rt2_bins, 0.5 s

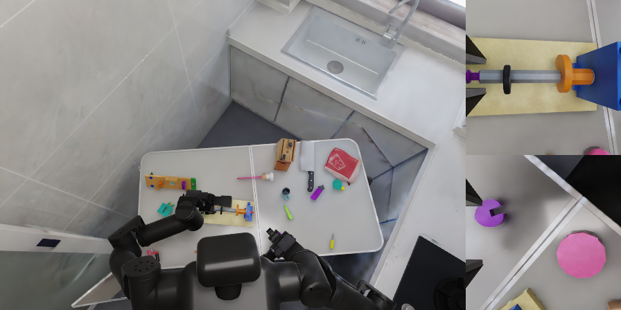R 145 -219 75, 24 0 -97, 73 66 18, 57. L 297 59 110, -4 -23 -97, -99 17 0, 26. Camera 76 -20 1373, 35 -2 -93, -8 -100 0

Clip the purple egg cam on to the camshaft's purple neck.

0 119 121 125 93 114 149 120 128 128 128 128 128 128 193
